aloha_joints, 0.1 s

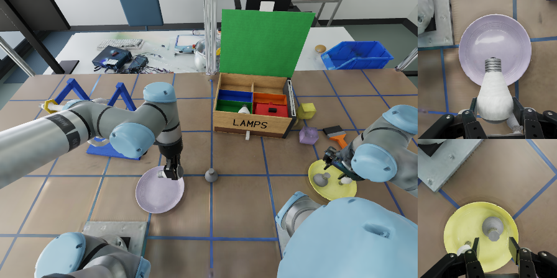R joints 45 -116 145 -120 -90 -179, 280 -447 107, 0 0 -100, 70 71 0, 50. L joints -108 -81 -125 -76 88 -106, 264 129 148, -24 1 -97, 97 -4 -24, 55. Camera 1 -5 750, 55 3 -83, 1 -100 -2
[-1.879, -1.420, -2.187, -1.333, 1.529, -1.850, 0.63, 0.790, -2.021, 2.532, -2.089, -1.562, -3.128, 0.57]

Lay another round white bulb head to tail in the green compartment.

[-1.899, -1.580, -1.972, -1.323, 1.482, -2.172, 0.17, 0.790, -2.021, 2.532, -2.089, -1.562, -3.128, 0.57]
